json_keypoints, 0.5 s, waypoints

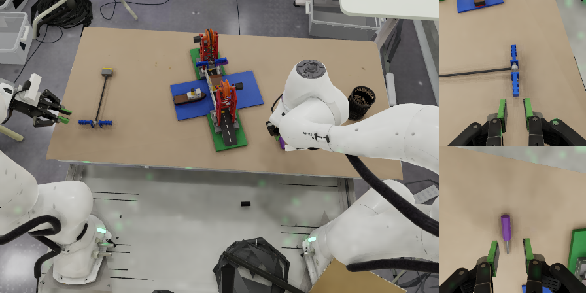R 315 -237 67, 1 0 -100, -21 98 0, 32. L 355 487 58, 2 -76 -65, -100 -3 0, 23. Camera -224 -27 1051, 44 0 -90, 4 -100 2
{"right": {"points": [313.1, -237.5, 187.3, 319.9, -262.5, 67.3, 309.3, -211.9, 67.3]}, "left": {"points": [352.3, 578.5, 135.9, 333.3, 486.3, 58.3, 376.1, 487.5, 58.3]}}

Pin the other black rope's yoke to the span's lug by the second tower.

{"right": {"points": [313.3, -247.7, 186.2, 318.7, -272.8, 66.2, 308.6, -222.3, 66.2]}, "left": {"points": [352.3, 578.5, 135.9, 333.4, 486.4, 58.3, 376.0, 487.5, 58.3]}}
